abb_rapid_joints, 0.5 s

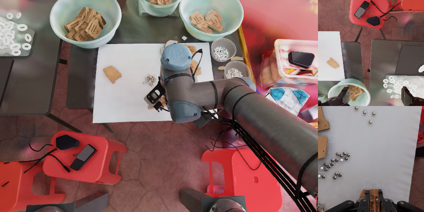R joints 97 -77 123 -135 -90 -90, 449 -115 49, 0 1 -100, -99 -13 0, 15. L joints 73 -126 113 -102 -81 -15, 374 373 418, 45 2 -89, -2 100 1, 87. Camera 178 -44 768, 32 -5 -95, -3 -100 4
T_ROB_R: MoveAbsJ [97.1,-77.3,122.7,-135.4,-90.3,-89.7], vmax, fine, tool0;
T_ROB_R: g_MoveTo 15.5;
T_ROB_L: MoveAbsJ [73.1,-125.7,112.5,-101.9,-81.2,-15.5], vmax, fine, tool0;
T_ROB_L: g_MoveTo 87.3;

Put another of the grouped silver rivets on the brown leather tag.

T_ROB_R: MoveAbsJ [79.7,-78.2,123.7,-135.3,-90.4,-96.8], vmax, fine, tool0;
T_ROB_R: g_MoveTo 15.4;
